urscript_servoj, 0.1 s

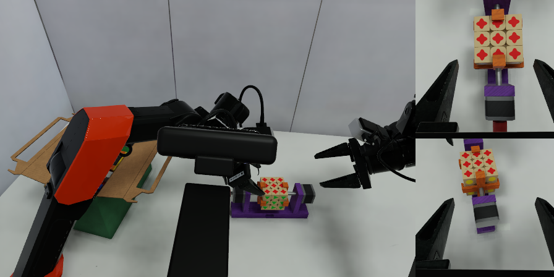R joints -10 115 -95 81 62 -106, 311 -241 154, 6 88 -47, 100 -6 3, 80. L joints -50 121 -109 34 -19 29, 293 -87 127, 13 -68 -72, -99 -12 -7, 75. Camera -154 -37 593, 77 10 -63, 13 -99 0
servoj([-0.1688, 2.0011, -1.6564, 1.4157, 1.0852, -1.8537]) # right
rq_move(39) # right
servoj([-0.8789, 2.1195, -1.8987, 0.5957, -0.3265, 0.5087]) # left
rq_move(50) # left

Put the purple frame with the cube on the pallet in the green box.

servoj([-0.2014, 2.0185, -1.6524, 1.4473, 1.1131, -1.8843]) # right
rq_move(38) # right
servoj([-0.8828, 2.1741, -1.9739, 0.6570, -0.3515, 0.4913]) # left
rq_move(47) # left
